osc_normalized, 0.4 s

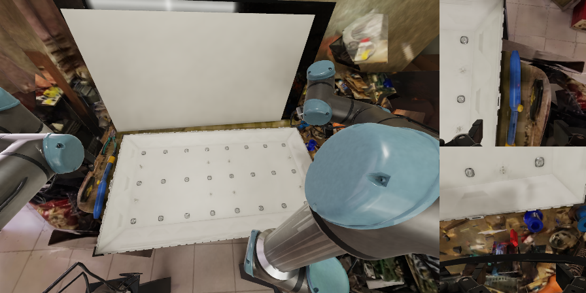R 481 -558 202, -9 -52 -85, 99 -17 0, 88. L 403 401 182, 0 0 -100, -2 100 0, 87. Camera 69 2 751, 55 -14 -82, -15 -99 7

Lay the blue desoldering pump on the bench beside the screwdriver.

[0.000, 0.000, 0.000, 0.000, 0.000, 0.000, -1.00, 0.002, 0.003, -0.008, 0.000, 0.000, 0.000, -1.00]
